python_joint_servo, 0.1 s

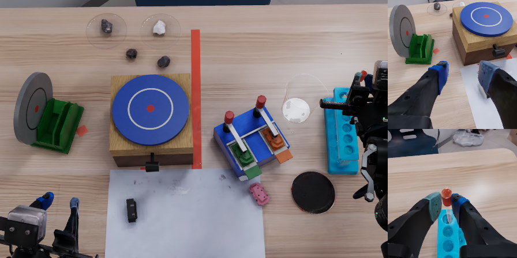R joints 9 36 -13 77 38 -8 -14, 412 -291 163, 90 -8 -42, -10 -99 -2, 10. L joints 57 -14 -22 120 -18 -23 -4, 194 208 194, 91 -22 -35, -23 -97 0, 32. Camera 29 10 901, 36 0 -93, -1 -100 0
right.servo_j([0.154, 0.631, -0.221, 1.350, 0.671, -0.135, -0.244])
right.gripper.move(0.010)
left.servo_j([0.999, -0.247, -0.391, 2.086, -0.314, -0.401, -0.072])
left.gripper.move(0.032)

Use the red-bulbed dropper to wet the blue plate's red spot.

right.servo_j([0.159, 0.617, -0.231, 1.317, 0.663, -0.116, -0.208])
right.gripper.move(0.000)
